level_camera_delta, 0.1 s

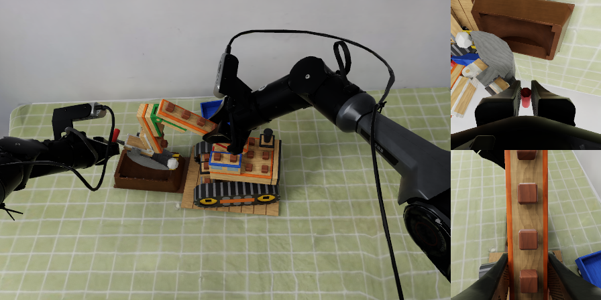R -54 510 372, -75 65 10, 13 0 99, 31. L -275 573 379, 31 75 59, -95 30 13, 12. Camera 711, -4 84 54, 100 5 0

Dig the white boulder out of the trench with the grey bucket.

R502500499501500500496 L501512500499499500496
